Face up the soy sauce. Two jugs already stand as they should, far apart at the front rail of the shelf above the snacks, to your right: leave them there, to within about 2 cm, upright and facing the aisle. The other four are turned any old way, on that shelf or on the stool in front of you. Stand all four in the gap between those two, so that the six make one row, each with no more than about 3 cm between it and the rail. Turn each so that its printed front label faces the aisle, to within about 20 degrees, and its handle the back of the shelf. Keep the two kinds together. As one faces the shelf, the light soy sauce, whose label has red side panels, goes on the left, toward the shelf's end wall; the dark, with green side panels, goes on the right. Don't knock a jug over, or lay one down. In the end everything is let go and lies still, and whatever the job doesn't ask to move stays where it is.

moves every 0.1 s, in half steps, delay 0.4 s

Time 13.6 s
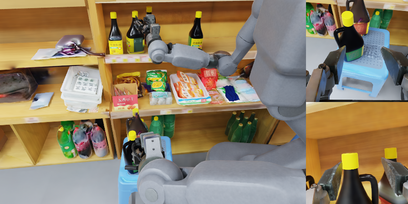C537 R481570544472471591596499529060e587614482 L491639368484559579598501520051e584564284

R477498561498510501500
R488500555
R494502543
R499502524500500500460
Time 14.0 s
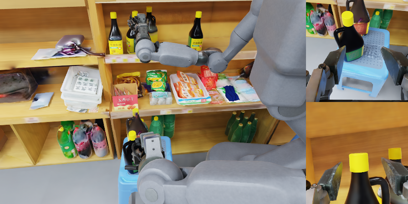C537 R473569550482471594598499518060e576609481 L491639368484559579598501520051e584564284

R500502511500500500460
R500502504498500501460
R499502503498500501469
R499502503498500501470
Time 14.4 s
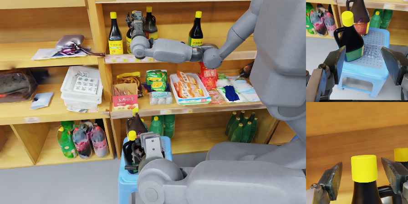C537 R472569558484471595599499516051e571606483 L491639368484559579598501520051e584564284

R501502502500500500470
R501502502500500500470
R500492500
R500480500
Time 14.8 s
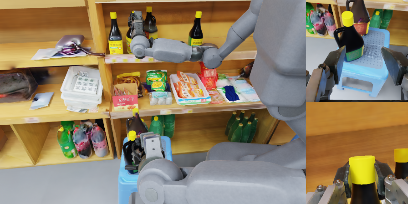C537 R472569558485471595599499516031e571605484 L491639368484559579598501520051e584564284

R500474500
R503468501
R504470500
R504472498
R504472498
R504472498
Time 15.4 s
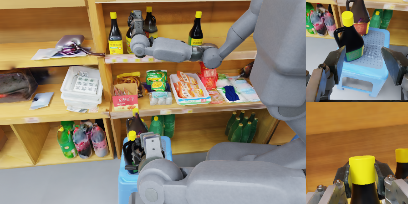C537 R471569559484473595599497516031e571605484 L491639368484559579598501520051e584564284

R504472498
R504472498
R502478499
R502486499
R500494500
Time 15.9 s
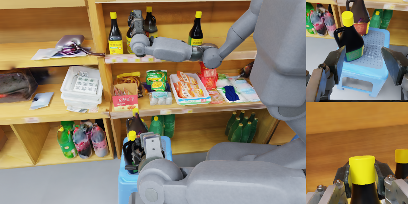C537 R471568559484474595599498516031e571605484 L491639368484559579598501520051e584564284

hold
hold
hold
hold
